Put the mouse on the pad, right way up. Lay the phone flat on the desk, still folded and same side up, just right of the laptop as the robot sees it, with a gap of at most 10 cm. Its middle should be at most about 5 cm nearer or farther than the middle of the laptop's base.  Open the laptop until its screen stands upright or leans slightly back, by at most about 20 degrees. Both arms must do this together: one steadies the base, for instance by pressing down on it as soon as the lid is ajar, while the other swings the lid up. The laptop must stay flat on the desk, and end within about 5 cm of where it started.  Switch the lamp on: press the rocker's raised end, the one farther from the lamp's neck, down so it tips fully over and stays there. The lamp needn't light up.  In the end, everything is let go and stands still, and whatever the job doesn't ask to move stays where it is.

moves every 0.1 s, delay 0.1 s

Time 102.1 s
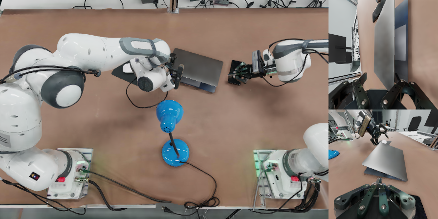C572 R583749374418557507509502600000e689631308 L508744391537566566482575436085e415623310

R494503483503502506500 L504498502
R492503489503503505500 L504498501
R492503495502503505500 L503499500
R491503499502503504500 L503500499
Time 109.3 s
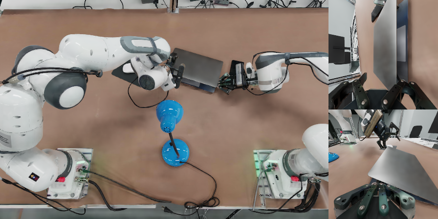C572 R561757364412548506507501600000e693655317 L509744392536567565480573435085e417624309

R504529501 L501496501
R504529501 L501496501
R504529501500501497500 L501496501
R504529501500500496500 L501496501
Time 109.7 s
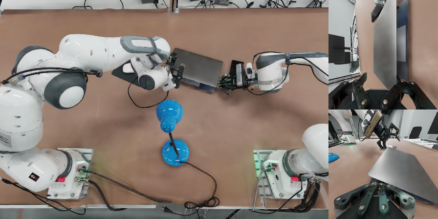C572 R561757364412547506507501600000e693656317 L509744392536567565480573435085e417624309

R504529501500500496500 L501496501
R504529501500500496500 L501496501
R504529501500500496500 L501496501
R504529501500500496500 L501496501
R504529501500500496500 L500496501
R504523501500500496500 L500496501
R503517501500500496500 L500496501
R503512500500501496500 L500496501
R502507500500502496500 L500496501
R502503499500503496500 L500496501
R502499498500504496500 L500496501
R502497496500505497500 L500496501
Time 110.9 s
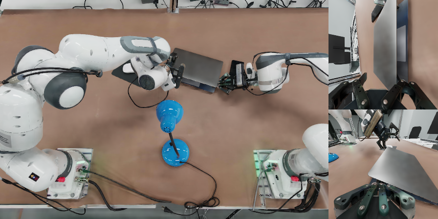C572 R561757364412548507508500600000e693657317 L509744392536567565480573435085e417624309

R502495494499505498500 L500496501
R502494491499506499500 L500496501
R502494489498506500500 L500496501
R502494488498505501500 L500496501
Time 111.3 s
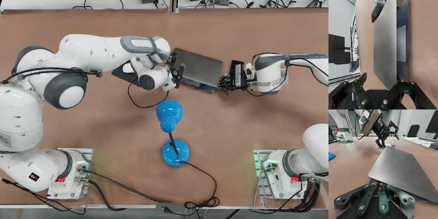C572 R561757364414550511511499599000e694659316 L509744392536567565480573435085e417624309

R502494488498505501500 L500497501
R502495490499504501500 L500497501
R502496491 L500497501
R502497492 L500497501
